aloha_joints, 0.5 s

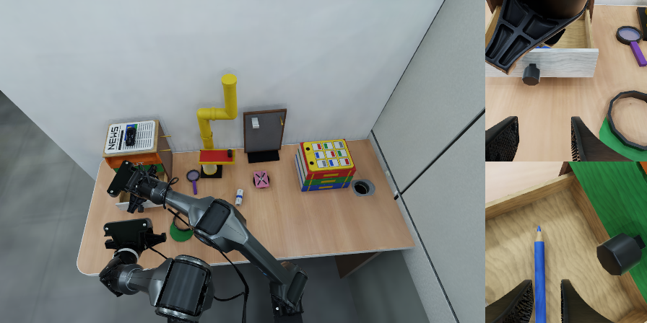R joints 53 131 -111 -13 48 -3, 347 293 81, 40 30 -87, 86 -45 24, 23. L joints 71 64 -16 -68 50 118, 204 267 102, 77 3 -64, 5 -100 0, 41. Camera -118 -34 916, 55 -2 -83, -7 -100 -2
[1.236, 1.117, -0.275, -1.195, 0.876, 2.058, 0.42, 0.919, 2.279, -1.932, -0.219, 0.829, -0.059, 0.23]

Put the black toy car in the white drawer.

[1.236, 1.117, -0.275, -1.195, 0.876, 2.058, 0.42, 0.934, 2.218, -1.983, -0.212, 0.934, -0.067, 0.23]
